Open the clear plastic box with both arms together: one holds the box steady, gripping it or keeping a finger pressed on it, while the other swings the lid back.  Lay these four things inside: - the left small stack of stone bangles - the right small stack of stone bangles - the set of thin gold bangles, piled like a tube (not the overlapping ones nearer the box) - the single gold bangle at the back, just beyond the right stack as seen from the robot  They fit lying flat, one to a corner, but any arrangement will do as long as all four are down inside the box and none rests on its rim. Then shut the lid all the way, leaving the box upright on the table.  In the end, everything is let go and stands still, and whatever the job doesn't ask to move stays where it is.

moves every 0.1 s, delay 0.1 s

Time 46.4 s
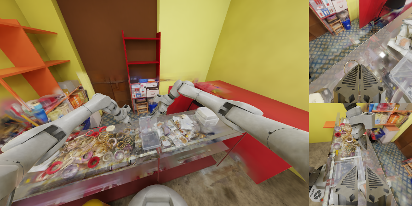C533 R493625387441581501495495600031e578566310 L447653395521590538589498454002e397557291 E500533

L516487458501513501499
L521495450501516501499
L527504441500517501499
L526504441500517501499
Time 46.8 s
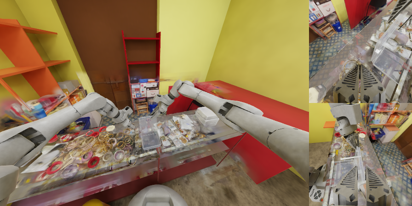C533 R493625387441581501495495600031e578566310 L456648377528590534578499438002e390551284 E500533

L530504446500517500499e488484486
L531504452500518500499e493486493
L536497473501517500499
L540498486501517500499
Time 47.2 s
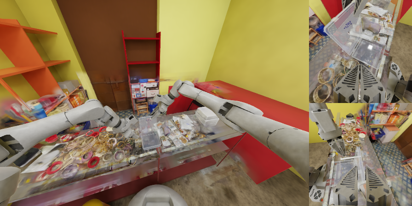C533 R493625387441581501494495600031e578566310 L469650356535590525561498421002e387547280 E500533

L548498501501517500499
L552496514502516500499
L557497526502516500499
L560498531502517499499
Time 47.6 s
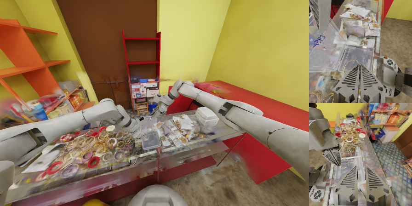C533 R493625387441581501494495600031e578566310 L487652355540590516541498409002e394550290 E500533

L542496526502511499499
L521497517502505499499
L506500508
L502500504
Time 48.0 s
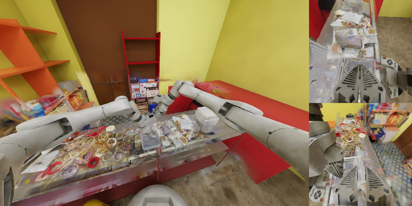C533 R493625387441581501495495600031e578566310 L501652361542590511529499404002e405550302 E500533

L500499504
L500499503
L500500503
L500500503
L500500502
hold
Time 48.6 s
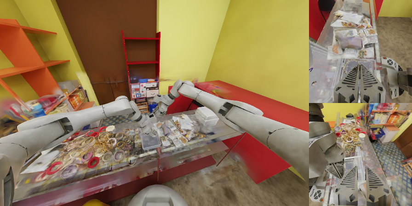C533 R493625387441581501494495600031e578566310 L501652362542590512528499404002e405550302 E500533

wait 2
L499507499
L498514498
L499520499
L499521502
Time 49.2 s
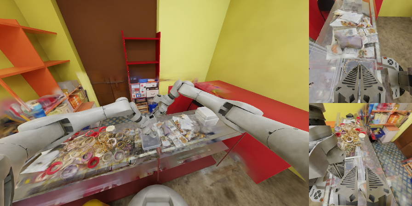C533 R493625387441581501494495600031e578566310 L501656362542590512528499404002e406551302 E500533

L502520503
L503520504
L503517503
L502513502
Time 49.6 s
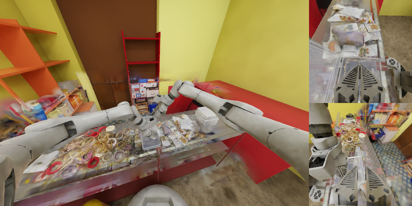C533 R493625387441581501494495600031e578566310 L501662363542590512528499404002e407554303 E500533

L501507501
L500504500
L500502499500499500514
L500502499500499500512
